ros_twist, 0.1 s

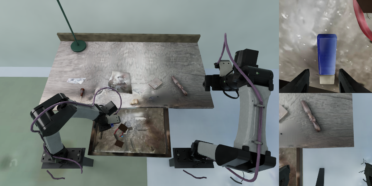R 275 -400 298, 45 -1 -89, 0 -100 1, 90. L 187 156 -62, 3 0 -100, -95 -30 -3, 36. Camera -80 -41 877, 47 -2 -88, 0 -100 2

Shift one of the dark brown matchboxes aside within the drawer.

right_twist: {linear: {x: 0.000, y: 0.000, z: 0.000}, angular: {x: 0.00, y: 0.00, z: 0.00}}
right_gripper: {position: 0.090}
left_twist: {linear: {x: 0.000, y: -0.051, z: 0.087}, angular: {x: 0.05, y: 0.02, z: -0.69}}
left_gripper: {position: 0.062}
